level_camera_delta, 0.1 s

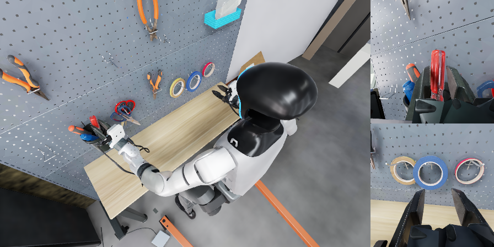R 159 615 616, -74 2 67, 67 0 74, 42. L -328 517 340, -74 -43 52, 49 18 85, 22. Camera 835, 0 83 55, 100 0 0

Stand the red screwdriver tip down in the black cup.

R500500500500500500501 L502504502499501500478
